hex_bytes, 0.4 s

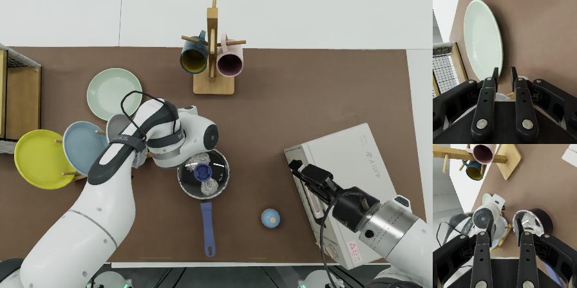R 187 538 6, -57 62 55, 45 79 -43, 34. L -248 814 207, -70 63 34, 57 78 -26, 22. Camera 864, 1 99 12, 100 -1 0

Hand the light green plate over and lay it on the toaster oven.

7FA80180A7F68097ED9C07F88047FC7F58047FABEF
